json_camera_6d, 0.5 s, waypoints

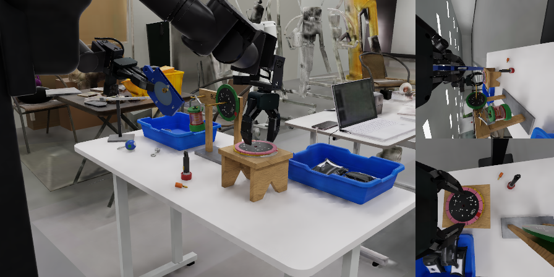R 157 18 1278, -6 97 24, 80 -10 59, 88. L -180 -171 1361, 76 49 -43, 60 -27 75, 12. Camera 540, -1 -96 -30
{"right": {"position": [0.157, 0.018, 1.278], "rotation": [-0.598, -0.228, 0.768, 0.799, -0.096, 0.594], "gripper": 0.088}, "left": {"position": [-0.180, -0.171, 1.361], "rotation": [-0.249, 0.827, 0.503, 0.602, -0.275, 0.750], "gripper": 0.012}}

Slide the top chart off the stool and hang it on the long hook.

{"right": {"position": [0.155, 0.025, 1.281], "rotation": [-0.601, -0.232, 0.765, 0.797, -0.091, 0.598], "gripper": 0.088}, "left": {"position": [-0.180, -0.171, 1.362], "rotation": [-0.249, 0.826, 0.506, 0.604, -0.276, 0.748], "gripper": 0.000}}
